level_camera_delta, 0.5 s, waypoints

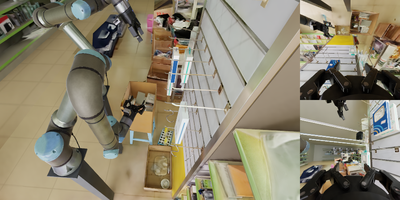R -78 784 709, 40 -18 90, 92 0 -40, 88. L -48 424 882, 51 86 -4, 6 1 100, 88. Camera 2009, 0 75 66, 100 0 0

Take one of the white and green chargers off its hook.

R679543569520501489500
